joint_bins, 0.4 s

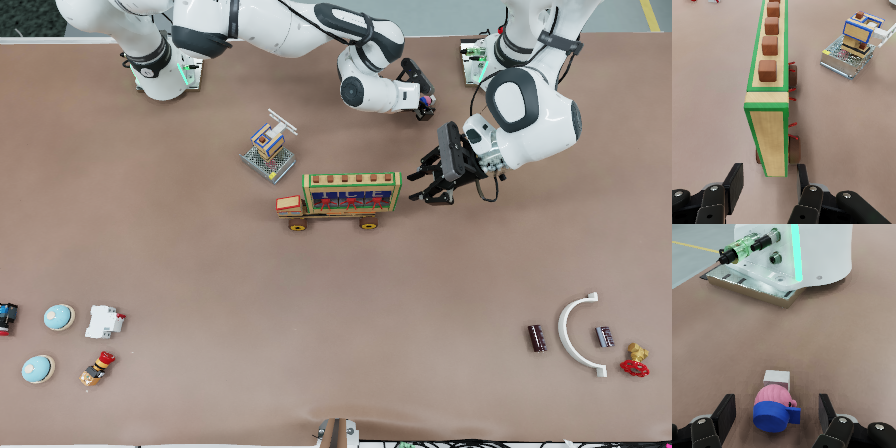R joints 51 62 38 -86 51 169 -106, 82 283 18, -41 65 -64, 86 51 -3, 72. L joints -4 3 -22 -138 -70 141 120, 449 200 182, 2 -70 -72, -100 -3 -1, 48. Camera 861 37 1038, -35 -2 -94, -1 100 -2

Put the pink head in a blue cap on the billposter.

129 127 126 129 126 126 132 42 128 128 128 128 128 128 128 138
